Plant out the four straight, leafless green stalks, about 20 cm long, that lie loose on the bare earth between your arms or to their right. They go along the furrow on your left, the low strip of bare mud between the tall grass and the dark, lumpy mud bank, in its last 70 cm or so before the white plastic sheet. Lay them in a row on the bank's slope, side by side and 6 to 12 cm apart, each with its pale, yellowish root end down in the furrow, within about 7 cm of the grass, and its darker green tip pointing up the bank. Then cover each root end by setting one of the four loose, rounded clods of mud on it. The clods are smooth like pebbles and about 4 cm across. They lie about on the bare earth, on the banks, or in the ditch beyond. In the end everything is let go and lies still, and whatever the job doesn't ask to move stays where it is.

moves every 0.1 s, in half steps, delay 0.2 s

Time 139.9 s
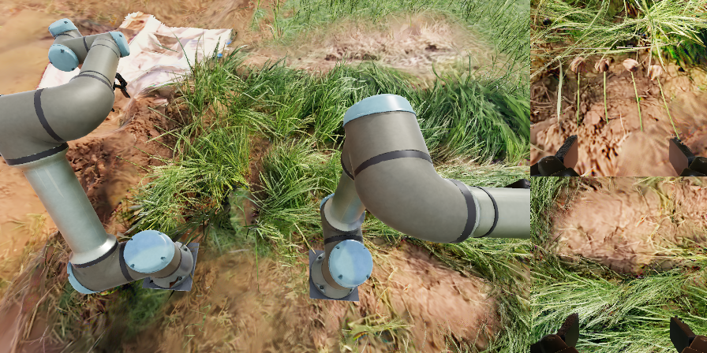C562 R675668315500600500405500532087 L353710447521597485459495409087

hold
hold
hold
hold
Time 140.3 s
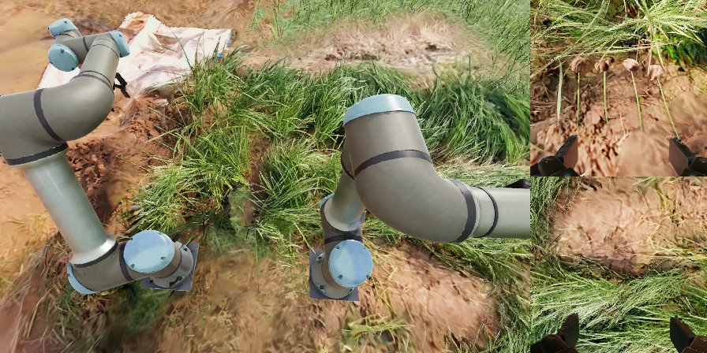C562 R675668315500600500405500532087 L353710447521597485459495409087

hold
hold
hold
hold
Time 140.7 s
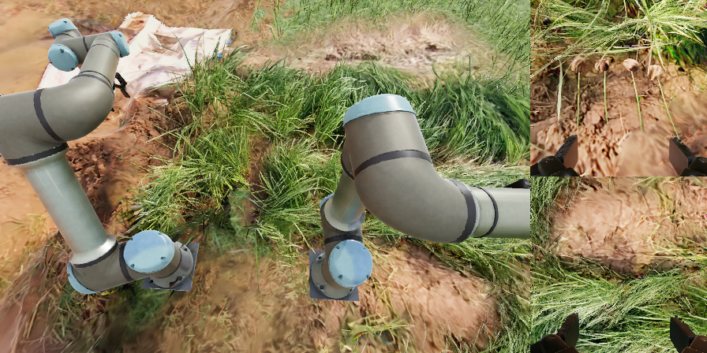C562 R675668315500600500405500532087 L353710447521597485459495409087

done
